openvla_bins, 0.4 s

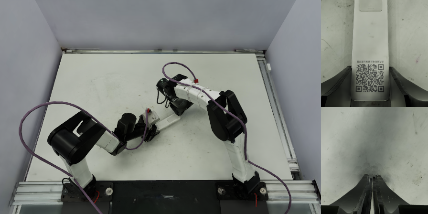R 96 25 1048, 38 26 89, 53 72 -44, 0. L -22 98 1018, 78 -21 59, 53 72 -44, 36. Camera 945, -1 -51 -86

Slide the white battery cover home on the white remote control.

114 120 98 112 107 142 113 128 128 128 128 128 128 0
